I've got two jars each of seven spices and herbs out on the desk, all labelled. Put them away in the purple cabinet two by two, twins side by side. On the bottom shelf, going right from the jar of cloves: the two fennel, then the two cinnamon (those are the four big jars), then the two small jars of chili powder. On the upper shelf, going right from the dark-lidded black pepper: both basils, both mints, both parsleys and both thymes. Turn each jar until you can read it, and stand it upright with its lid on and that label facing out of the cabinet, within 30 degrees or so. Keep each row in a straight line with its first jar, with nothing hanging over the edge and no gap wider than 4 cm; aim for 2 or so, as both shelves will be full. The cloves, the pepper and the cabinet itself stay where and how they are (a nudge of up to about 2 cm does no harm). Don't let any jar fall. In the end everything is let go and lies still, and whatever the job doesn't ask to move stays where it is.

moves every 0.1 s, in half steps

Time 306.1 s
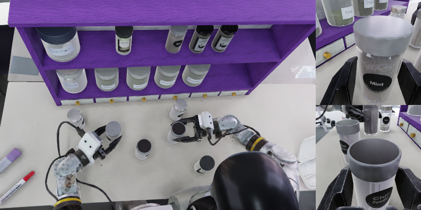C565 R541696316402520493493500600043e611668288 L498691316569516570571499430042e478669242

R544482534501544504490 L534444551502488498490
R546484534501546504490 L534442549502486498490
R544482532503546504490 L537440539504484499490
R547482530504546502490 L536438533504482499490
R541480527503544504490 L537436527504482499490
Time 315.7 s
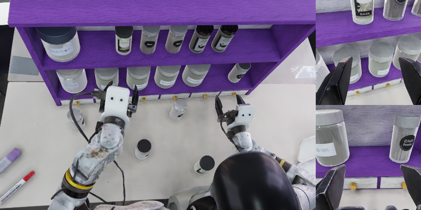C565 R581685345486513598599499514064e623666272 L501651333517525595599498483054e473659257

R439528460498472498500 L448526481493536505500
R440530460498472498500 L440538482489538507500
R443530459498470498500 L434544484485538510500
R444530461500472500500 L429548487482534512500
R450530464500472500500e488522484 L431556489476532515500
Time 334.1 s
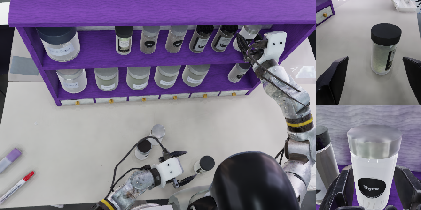C565 R581639372473515595596499528042e616650294 L554693291590523536537500407065e482673241

L511512479501500490500
L511514479501500490500
L511514479501500490500
L513514477499500490500
L513512477499500490500
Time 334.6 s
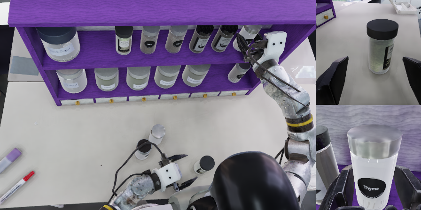C565 R581639372473515595596499528042e616650294 L555696289590517539540501408065e484675238

L511508479499500494500
L508504483
L508500485
L508500485
L508500485496502498500
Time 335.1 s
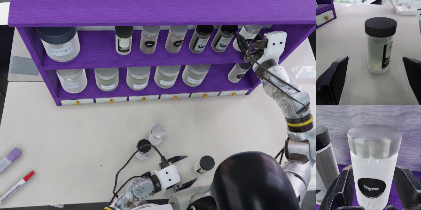C565 R581639372473515595596499528042e616650294 L556697288590516540541501409065e485675237

L508500485496502498500
L507498489
L505496493
L502498496
hold
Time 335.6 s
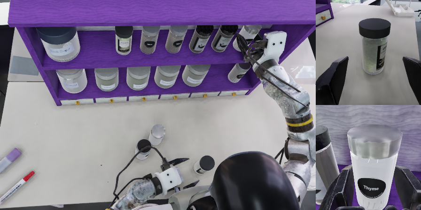C565 R581639372473515595596499528042e616650294 L557696287591515539540500408065e486675237

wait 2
L509504505
L519506508
L532510514
L534518514
L534518514
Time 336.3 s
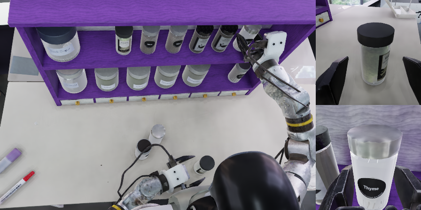C565 R581639372473515595596499528042e616650294 L562697289591514539540500408065e489679239

L527516511
L523514511
L519512508
L517510508
L515508506
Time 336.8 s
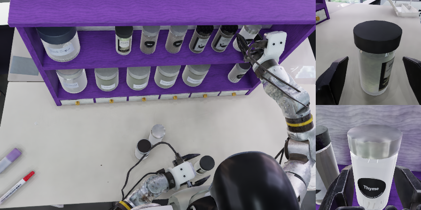C565 R581639372473515595596499528042e616650294 L567699291591515539540500408065e492682242

L515508506
L515506506
L511506505
L506504503
hold
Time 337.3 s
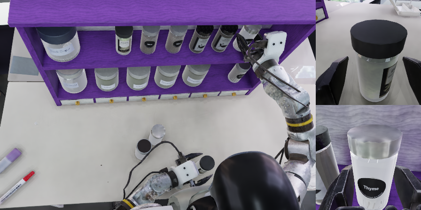C565 R581639372473515595596499528042e616650294 L569700292591516539540499408065e494683243

hold
hold
R500500500500500500514 L502500502500500498460
R500500498500500500514 L500500502500500498460
R500500498500500500512 L500498500500500498460
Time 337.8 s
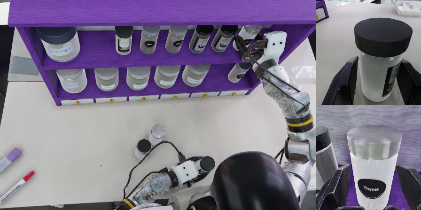C565 R581639372473515595596499528053e616650294 L569700292591515540540499408040e494683243

L500496500500502500461
R504502497 L496496500500502500461
R505502493 L494494501500500500461
R505502489 L490490501
R506502487 L488490502
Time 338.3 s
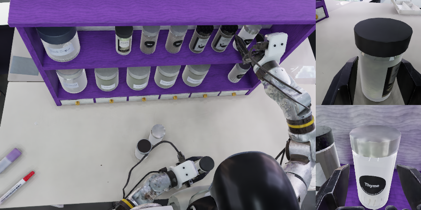C565 R581639370472515595596499528054e617650293 L568700292591516539540500408040e493683243

R506502485 L485488504
R506502483 L485488504
R507502479500498500500 L485486504
R507502475 L485484504
R508502471 L481484504
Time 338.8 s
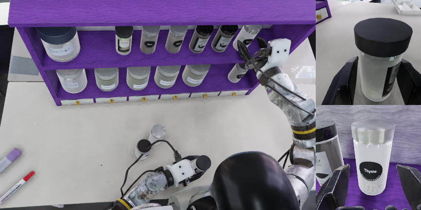C565 R583640366471515595596499529054e620651289 L565699293590517539540500408040e491681243

R506500467500498502500 L475484505
R505500458502494502500 L465480506
R504502450502494500500 L457476505
R498510439502488500500 L445478501
R488512432504484502500 L440480498
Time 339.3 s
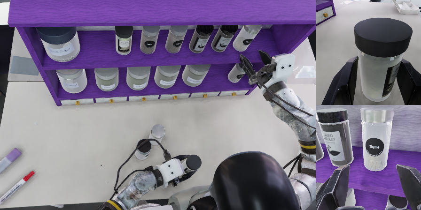C565 R584643356467516593594499533054e625653282 L556697292591518539539499408040e486676241

R475528440502478502500 L442482499505498495490
R462536451502476500500 L448484499505498495490
R458544463502476498500 L452490500
R456554466500474498500 L452492500
R454556468500472498500 L452494498
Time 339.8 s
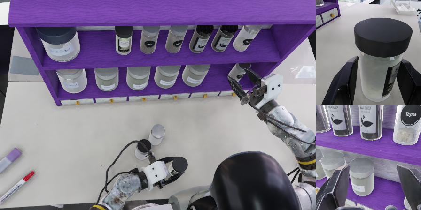C565 R576652345450516585586500550054e627658274 L546696290591515538539499408040e481671238

R450564465498472498500 L452496498
R467546476498480498500 L464496501
R465546473498478498500 L462498501
R458552468498472498500 L452500498
R459554471498472498500 L450500498
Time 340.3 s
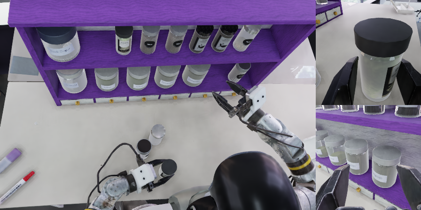C565 R567662339435516574575499566054e625663271 L538696288591515538539499408040e479667236

R458556468498468498500 L446502497
R454562464498462498500 L440502496
R465550471496470500500 L450504500
R468550470498470500500 L445504501
R460554463498464500500 L438506498
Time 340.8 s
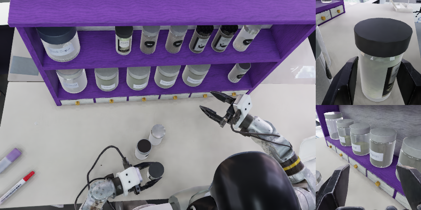C565 R559671333419516556556499583054e623667271 L529697286592514538538498408040e478665235

R455558460500456502500 L430506499
R457560460500452502500 L432506499501496504490
R460560465500452502500 L445504503e503500494
R462560465498452502500 L455502506501496504490e502502496
R459566459496454500500 L465500510504496502490
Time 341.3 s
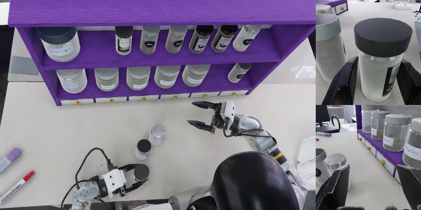C565 R549681326404513525525498597054e617673275 L519699285592514538538498408040e478665235

R459568457496458498500 L471502508
R467556462496468498500 L477500507502496502490
R474548465496476498500 L481500508501496504490
R476542467496482498500 L483502508501496504490
R474536468498484500500 L483502508501496504490
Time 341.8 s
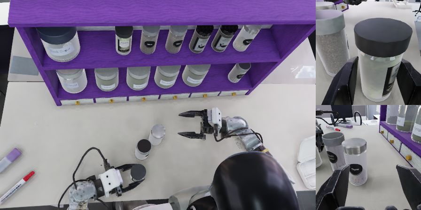C565 R543691320401514505505499600054e610676278 L517699285592514537538498407040e478666235

R477530473498486500500 L485502508502496502490
R481524473498488500500 L487500508502494502490
R485520478498490500500 L487500508502494502490
R484518480498492500500 L487500506
R484516480498492500500 L487500504
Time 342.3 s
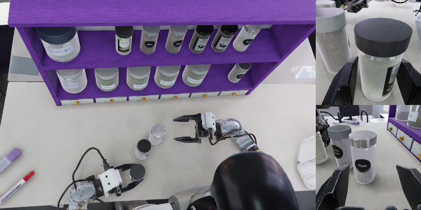C565 R540695317401515499499498600054e607678279 L517700285591514538538499408040e479666235

R484516480498492500500 L487500504
R486516480498492500500 L492500503
R488512482498494502500 L494502501
R492508485
R494504487
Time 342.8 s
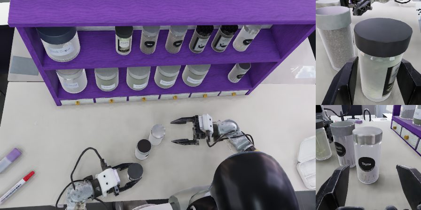C565 R539697316401515497497498600054e606678279 L515700286591515540540499408040e478666235

R494506487
R494504487
R493504489
R495504491
R497502494
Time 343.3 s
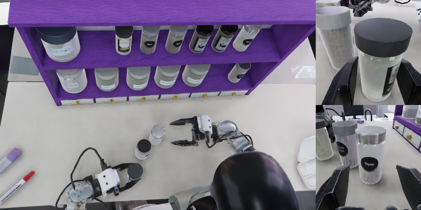C565 R538697315401515496495499600054e606679279 L515700286591515540540499408040e478666235

hold
hold
hold
hold
R498500500500500500510 L502498502500500500540
R496500501500500500510 L502500502500498500540
